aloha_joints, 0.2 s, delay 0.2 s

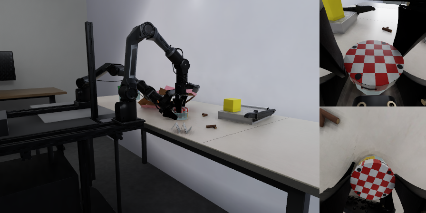R joints -6 101 -54 0 48 45, 280 -340 55, 1 1 -100, -80 -59 -1, 81. L joints -61 155 -115 47 -16 -40, 281 -333 16, 23 -88 -42, -97 -25 -1, 85. Camera -471 -1174 271, 58 79 -18, 80 -60 -1
[-1.059, 2.708, -2.006, 0.826, -0.275, -0.691, 0.85, -0.105, 1.759, -0.940, 0.006, 0.844, 0.779, 0.81]

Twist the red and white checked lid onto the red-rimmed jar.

[-1.062, 2.708, -2.006, 0.826, -0.276, -0.691, 0.32, -0.106, 1.760, -0.942, 0.007, 0.843, 0.779, 0.41]
